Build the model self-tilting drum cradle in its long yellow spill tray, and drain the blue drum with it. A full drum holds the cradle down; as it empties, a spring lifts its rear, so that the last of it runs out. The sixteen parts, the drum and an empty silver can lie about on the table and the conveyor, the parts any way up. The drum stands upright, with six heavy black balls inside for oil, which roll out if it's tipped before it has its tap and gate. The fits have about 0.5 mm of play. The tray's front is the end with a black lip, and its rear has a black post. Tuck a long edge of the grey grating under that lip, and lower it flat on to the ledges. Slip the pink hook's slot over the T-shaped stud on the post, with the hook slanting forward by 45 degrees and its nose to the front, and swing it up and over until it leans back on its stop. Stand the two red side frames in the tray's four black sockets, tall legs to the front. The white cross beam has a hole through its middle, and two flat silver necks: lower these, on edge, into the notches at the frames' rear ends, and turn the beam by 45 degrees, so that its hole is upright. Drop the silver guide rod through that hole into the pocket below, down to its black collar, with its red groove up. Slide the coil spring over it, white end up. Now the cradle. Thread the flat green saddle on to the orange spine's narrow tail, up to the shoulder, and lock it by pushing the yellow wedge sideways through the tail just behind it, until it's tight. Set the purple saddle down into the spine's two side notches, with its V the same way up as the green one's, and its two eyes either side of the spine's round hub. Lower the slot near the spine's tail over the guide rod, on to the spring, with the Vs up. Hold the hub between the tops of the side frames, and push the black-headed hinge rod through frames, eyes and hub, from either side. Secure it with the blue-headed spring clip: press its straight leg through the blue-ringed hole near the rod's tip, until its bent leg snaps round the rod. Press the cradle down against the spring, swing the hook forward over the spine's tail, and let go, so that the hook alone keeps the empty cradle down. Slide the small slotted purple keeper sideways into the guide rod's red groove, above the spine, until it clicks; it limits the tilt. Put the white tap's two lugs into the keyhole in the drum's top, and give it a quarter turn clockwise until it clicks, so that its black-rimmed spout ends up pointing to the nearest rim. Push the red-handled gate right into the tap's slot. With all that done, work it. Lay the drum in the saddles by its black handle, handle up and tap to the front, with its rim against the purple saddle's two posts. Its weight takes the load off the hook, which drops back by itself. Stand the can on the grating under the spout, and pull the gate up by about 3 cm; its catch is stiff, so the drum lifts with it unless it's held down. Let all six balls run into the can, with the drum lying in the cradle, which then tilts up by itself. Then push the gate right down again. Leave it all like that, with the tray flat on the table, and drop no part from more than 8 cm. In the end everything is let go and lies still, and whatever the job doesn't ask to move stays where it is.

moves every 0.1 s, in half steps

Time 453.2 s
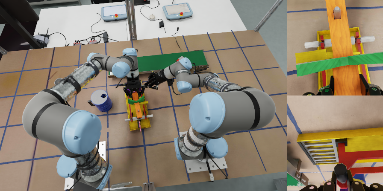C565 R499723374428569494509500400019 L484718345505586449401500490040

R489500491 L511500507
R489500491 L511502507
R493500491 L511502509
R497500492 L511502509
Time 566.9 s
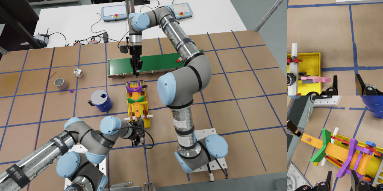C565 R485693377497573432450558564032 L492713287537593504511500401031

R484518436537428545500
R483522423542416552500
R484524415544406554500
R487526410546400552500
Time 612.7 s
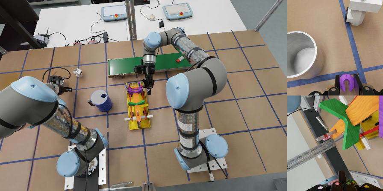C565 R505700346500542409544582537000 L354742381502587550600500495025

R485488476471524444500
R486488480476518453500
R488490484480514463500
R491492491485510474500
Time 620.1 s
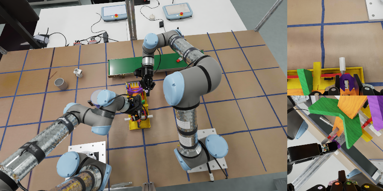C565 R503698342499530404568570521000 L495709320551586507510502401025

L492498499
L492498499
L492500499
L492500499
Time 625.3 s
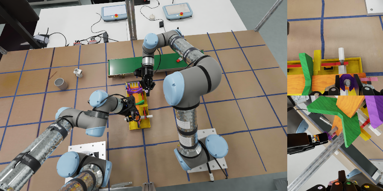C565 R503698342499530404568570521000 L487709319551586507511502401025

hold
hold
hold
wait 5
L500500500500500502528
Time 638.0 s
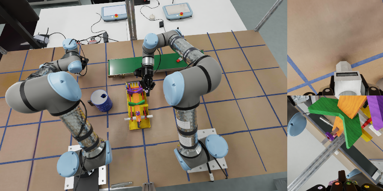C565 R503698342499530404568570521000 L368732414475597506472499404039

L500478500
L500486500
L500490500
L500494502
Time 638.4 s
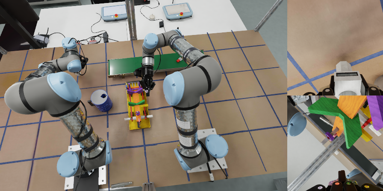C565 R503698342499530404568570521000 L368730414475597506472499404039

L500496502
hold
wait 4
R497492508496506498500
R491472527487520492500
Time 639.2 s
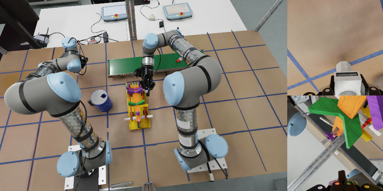C565 R503697343499529404568570520000 L368730414475597507472499404039

R482442560474542483500
R477410604459566473500
R477382648444586461500
R482366691431600455500
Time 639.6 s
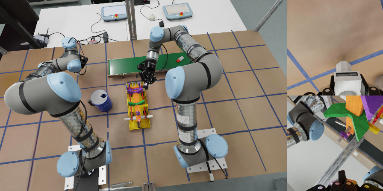C565 R500688353478516404577564493000 L368729415475597507472499404039

R497362721423606452500
R502396680438582462500
R516408681438576466500
R524424666443564471500
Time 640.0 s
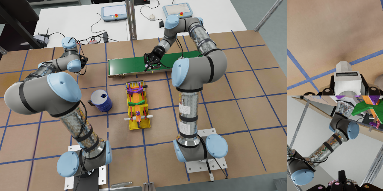C565 R500674376444498417575542449000 L368730415475597507472499404039

R525440640452552478500
R520460601466536484500
R514476562479522491500
R508488533489512495500
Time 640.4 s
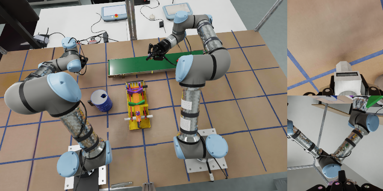C565 R502668389430490429567527431000 L368730414475597507472499404039

R504494517494506497500
R503498508
R501500504
hold
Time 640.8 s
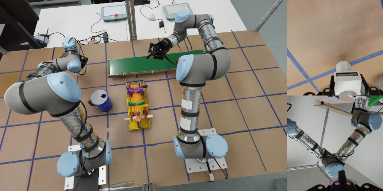C565 R503667391429489430566525429000 L368730414475597507472499404039

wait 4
L518490500506498499490
L562470504519490492490
L623440503536478484490
L681408500554466472490
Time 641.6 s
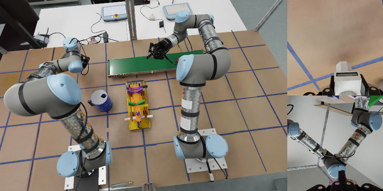C565 R503668391429489431566525429000 L375727415477597512476506403039

L721390491561460463490
L681408490550468468490
L674412481547470466490
L635430481536476472490
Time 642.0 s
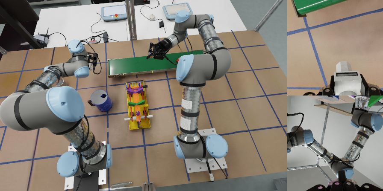C565 R503668391429489430566525429000 L398716414487594531492530405039

L597450484525484479490
L562466490516490486490
L533480494509494493490
L516488498504498497490
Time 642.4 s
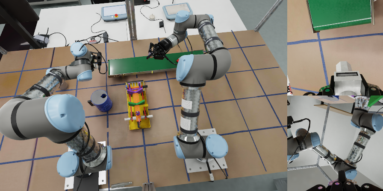C565 R503668391429489430566525429000 L407711412491592538500538408039

L508494499
L504496500
hold
hold
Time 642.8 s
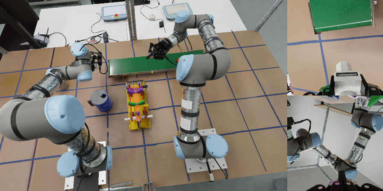C565 R503668391429489430566525429000 L408710412492592539500539408039

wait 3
L504498500502498498490
L522490501507496493490
L550478502514490484490
L587462501522486472490
L621444499531480462490
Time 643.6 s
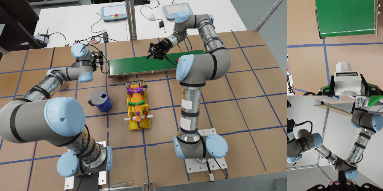C565 R503668391429489430566525429000 L413708412496590543506544410039

L654426493536478450490
L682408482540476438490
L704392467541476427490
L718380447540478418490
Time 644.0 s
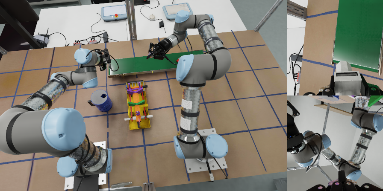C565 R503668391429489430566525429000 L434698411511581558526554420039

L727370427537484412490
L673398435527490431490
L673394421521494428490
L669392404517498428490
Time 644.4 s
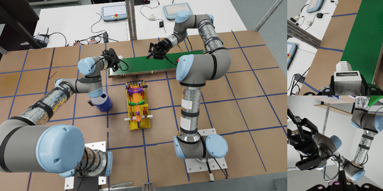C565 R503668391429489430566525429000 L457684403532565569548552429039

L675386387514502423490
L673384370512506421490
L660392365507508426490
L637404370504510434490
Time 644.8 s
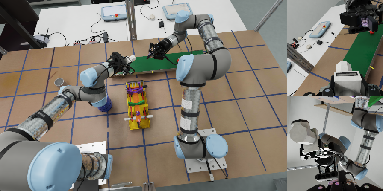C565 R503668391429489430566525429000 L476672391549550572560540431039

L609422387501512446490
L579444413499510460490
L550464442499508474490
L529480465500504486490
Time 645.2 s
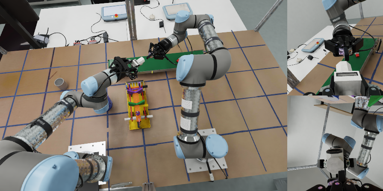C565 R503668391429489430566525429000 L489663378562537569565527428039

L514490482499502492490
L507496491
L502498496
hold
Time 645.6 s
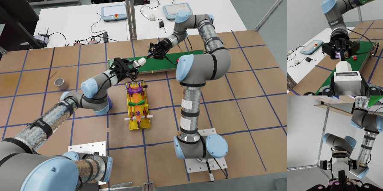C565 R503668391429489430566525429000 L490662376563536569565525428039

hold
hold
hold
R496500498500500500540
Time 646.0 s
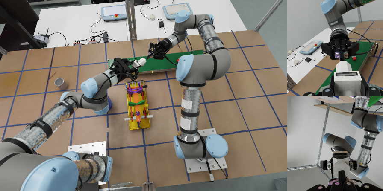C565 R503668391429489430566525429000 L490662376563536569565525428039

R493498493500500500540
R489498491500500500540
R486498486500500500540
R486498484500500500538
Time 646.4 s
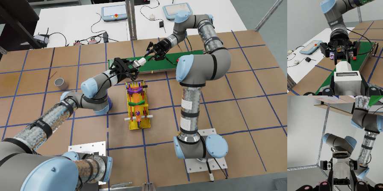C565 R502667390429489431566525429035 L490662376563536569565525428039

R484498484500500500523
R484500484500500500512
R484500484500500500512
R484500484
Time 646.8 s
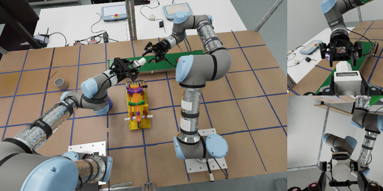C565 R500667388429489431566525429052 L490662376563536569565525428039

R488500486
R488500486
R489500489
R489500489
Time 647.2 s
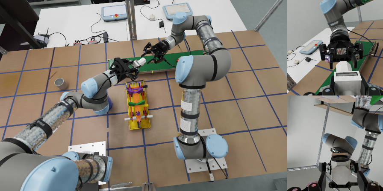C565 R499667387429489431566525429052 L490662376563536569565525428039

R489500489
R489500491
R491500491
R491500493
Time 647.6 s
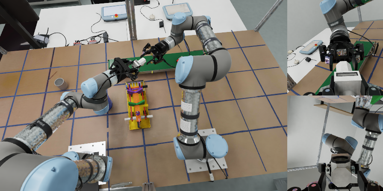C565 R497667386429489431566525429052 L490662376563536569565525428039

R493500493
R493500493
R493500493
R493500493
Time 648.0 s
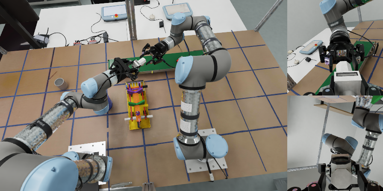C565 R497667385429489431566525429052 L490662376563536569565525428039

R493500493
R493500493
R493500493
R495500493
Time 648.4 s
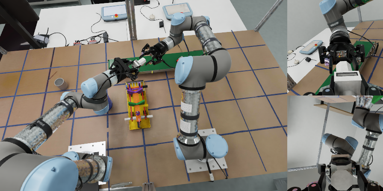C565 R496666384429489431566525429052 L490662376563536569565525428039

R495500493
R495500493
R495500493
R495500495
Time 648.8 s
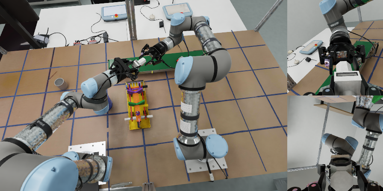C565 R495666384429489431566525429052 L490662376563536569565525428039

R497500496
hold
hold
hold
R500502500500500500460
